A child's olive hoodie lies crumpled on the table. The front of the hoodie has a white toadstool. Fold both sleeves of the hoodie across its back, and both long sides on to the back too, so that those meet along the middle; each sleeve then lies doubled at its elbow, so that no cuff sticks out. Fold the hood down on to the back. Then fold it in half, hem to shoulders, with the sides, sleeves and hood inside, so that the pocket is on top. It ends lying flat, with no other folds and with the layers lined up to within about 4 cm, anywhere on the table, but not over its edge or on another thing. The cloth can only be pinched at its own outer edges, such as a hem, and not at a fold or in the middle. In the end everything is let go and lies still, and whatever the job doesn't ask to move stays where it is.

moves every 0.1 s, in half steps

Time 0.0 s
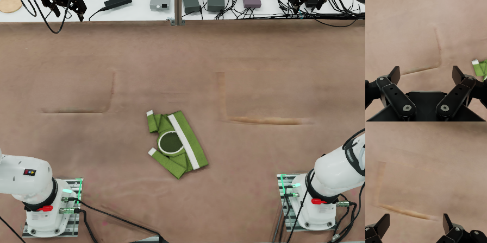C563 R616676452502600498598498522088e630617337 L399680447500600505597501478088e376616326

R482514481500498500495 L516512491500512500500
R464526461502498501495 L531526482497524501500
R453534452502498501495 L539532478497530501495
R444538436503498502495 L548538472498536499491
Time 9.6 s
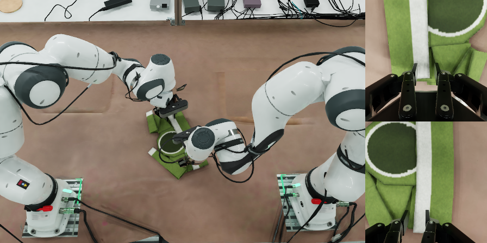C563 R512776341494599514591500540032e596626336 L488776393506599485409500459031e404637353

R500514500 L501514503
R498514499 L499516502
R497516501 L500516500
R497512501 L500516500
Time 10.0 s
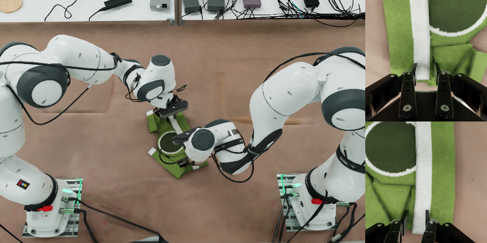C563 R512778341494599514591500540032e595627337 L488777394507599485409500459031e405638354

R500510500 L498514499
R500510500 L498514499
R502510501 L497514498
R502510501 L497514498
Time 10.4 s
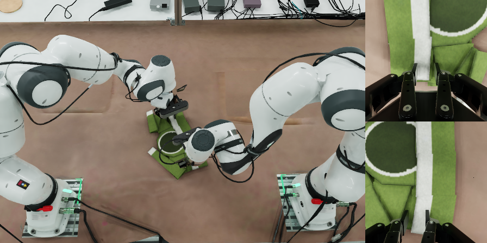C563 R512778341493599515591500540032e594627337 L488777394507599486409500459031e405638354

R502510501 L497514498
R502510501 L497514498
R502510501 L497514498
R502510501 L497514498
R502510501 L497512498
R502510501 L497512498
R502510501 L497512498
R502510501 L497512498
R502510501498500499469 L497512498499500502468
R503510499498500499469 L497512498499500502468
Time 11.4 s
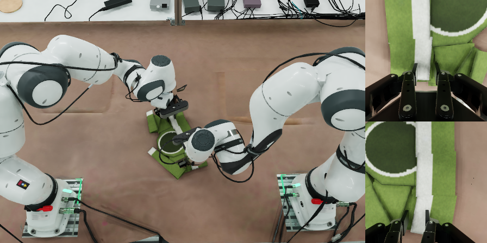C563 R512778341493599515591500540024e594627337 L489777394507599486409501459024e405638354

R503510499498500499469 L497512498499500502469
R507512500498500499484 L492516494499500502483
R507510500498500499488 L492514494499500502488
R507510500498500499488 L492514494499500502488
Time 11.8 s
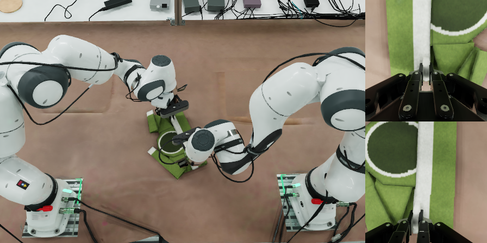C563 R511778341493599515591501541012e594628337 L489777394507599486409501459012e405638354

R507510500498500499488 L492514494499500502488
R507508500 L492514494
R507508500 L492514494
R507508500 L492514494
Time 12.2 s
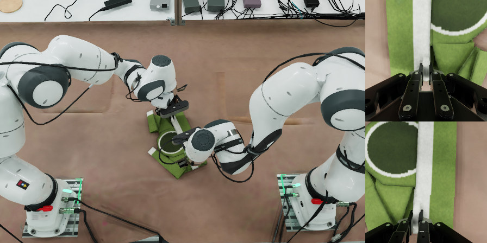C563 R511778341493599515591501541012e594627337 L489778394507599486409501459012e405638354

R507508500 L492514494
R511474502 L495482497
R515440503 L499450497
R520416506 L502430501
R527396511 L503412502
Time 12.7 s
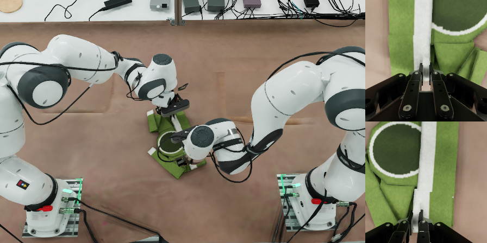C563 R509773341492599512592503539012e597626335 L490775395506599486409500460012e405638353

R541384518503494495490 L502396504
R553380518506492494490 L501386503
R553410514506492494490 L495408497
R551442510506494494490 L492432490
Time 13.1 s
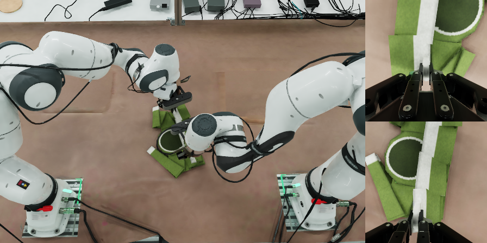C563 R510759343491599513591503541012e605620328 L491765398505599488408500460012e404635350

R545472504504496493490 L491456484494498498490
R540488501502496494490 L491470482492498497490
R534494499499498494490 L492474480492498497490
R532492500501498496490 L493474481492498497490
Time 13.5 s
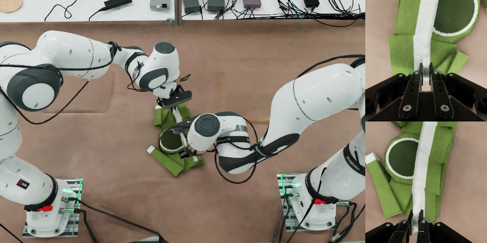C563 R512757344492599514591502541012e608618325 L491763398505599488408500460012e403634350

R530490498 L493474481492498497490
R527490499 L493474481492498497490
R527490499 L495472482493498496490
R527490499 L495472482493498496490
R527490499 L495472482495498497490
R527490499 L494474484495498497490
R526488501 L494474484495498497490
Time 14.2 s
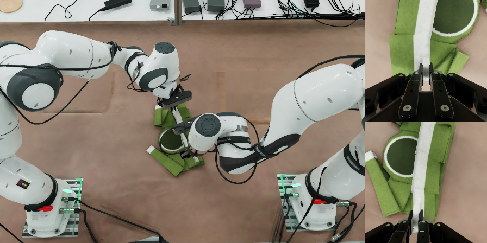C563 R513758343493599513591501542012e608618325 L491763398505599488408500460012e403634350

R521488502 L494474484495498497490
R512490503 L494474484495498497490
R507494500 L494474484495498497490
R504496501 L491474484
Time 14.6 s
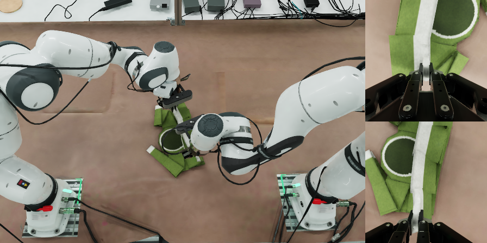C563 R515757344493599514591500542012e610617323 L492762397506599486409500458012e403634350

R503498499 L489478488
L488486489
L488492489
L489496491
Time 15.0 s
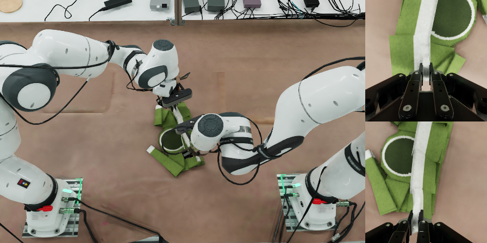C563 R515757343493599514591500542012e610617323 L491760397507599486409500458012e402633349

L491498492
L490498493
L490496493
L490496493
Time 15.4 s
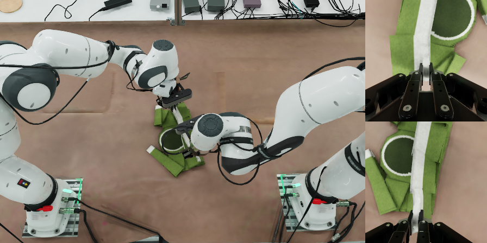C563 R515756343493599514591500542012e610617322 L491761397507599486409500458012e402633349

L492496494
L493496493
L493496493
L493496493
R512466511499488497490 L482462495499492497490
R524432521501478496490 L472426498501480496490
R535394538506466494490 L460388502503470495490
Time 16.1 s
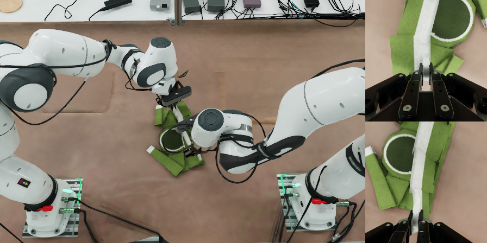C563 R517752344494599511588500548012e613616319 L491756397510598485412502453012e400630346

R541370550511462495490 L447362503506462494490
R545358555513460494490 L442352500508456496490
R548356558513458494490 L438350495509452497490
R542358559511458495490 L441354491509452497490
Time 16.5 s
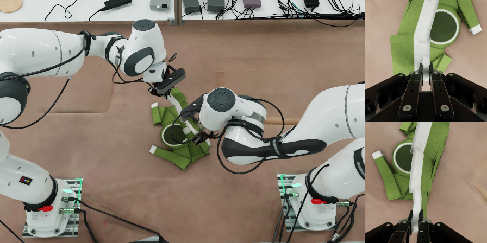C563 R524732353495599515575493566007e625614304 L485734399516598490424506435007e392621332

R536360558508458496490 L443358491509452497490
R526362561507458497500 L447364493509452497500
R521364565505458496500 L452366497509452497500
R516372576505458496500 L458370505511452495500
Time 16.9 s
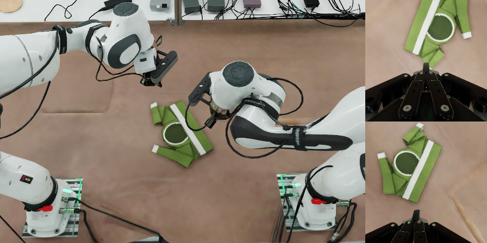C563 R530712362494598519558488581000e635615296 L479713398519598499441510420000e386615317

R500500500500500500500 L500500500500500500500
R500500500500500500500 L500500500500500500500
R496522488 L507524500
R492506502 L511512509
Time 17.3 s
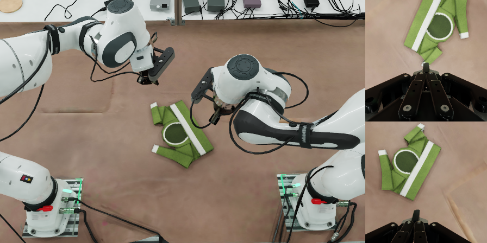C563 R532710362495598519555487583000e637615294 L477711397518598500444510418000e384614312

R489500509 L514502512
R491500511 L514502512
R491498511 L514502512
R484528506499510504514 L520530516498508499514
R476558503498516506509 L528558519498514499509
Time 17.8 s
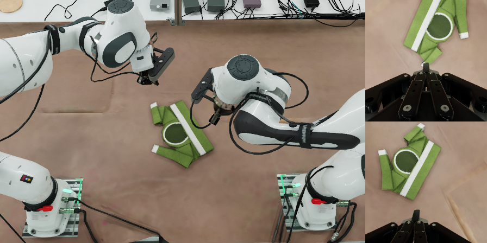C563 R532710362495598519555487582007e637615295 L477712396518598499444510418006e385615313

R471578500497522508509 L535578523499520502509
R466596497497526508506 L540596527499524502506
R461604498494528508509 L542604531499528504509
R461598500494526508509 L542598531501528503509
